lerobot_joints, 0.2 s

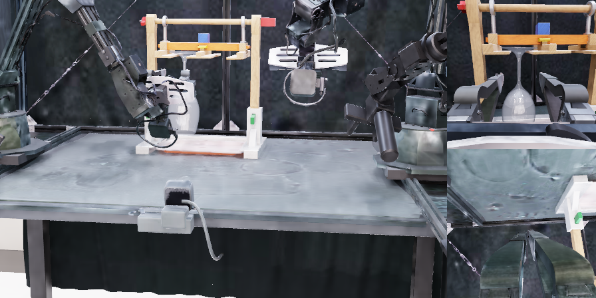R joints 35 -6 28 -31 95 -47, -32 -223 180, 65 -4 -76, 5 100 -1, 0. L joints -12 29 28 92 103 35, 132 87 200, 97 -12 22, -12 -99 -1, 51. Camera -1398 -212 321, 97 12 -19, 12 -99 1
{"right_j1.pos": 35.1, "right_j2.pos": -6.0, "right_j3.pos": 28.1, "right_j4.pos": -31.4, "right_j5.pos": 94.6, "right_j6.pos": -46.5, "right_grip.pos": 0, "left_j1.pos": -12.0, "left_j2.pos": 29.0, "left_j3.pos": 27.6, "left_j4.pos": 92.0, "left_j5.pos": 103.2, "left_j6.pos": 35.2, "left_grip.pos": 97}

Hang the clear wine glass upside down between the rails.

{"right_j1.pos": 35.1, "right_j2.pos": -6.0, "right_j3.pos": 28.1, "right_j4.pos": -31.4, "right_j5.pos": 94.6, "right_j6.pos": -46.5, "right_grip.pos": 0, "left_j1.pos": -14.0, "left_j2.pos": 29.1, "left_j3.pos": 27.3, "left_j4.pos": 91.0, "left_j5.pos": 104.2, "left_j6.pos": 35.9, "left_grip.pos": 100}
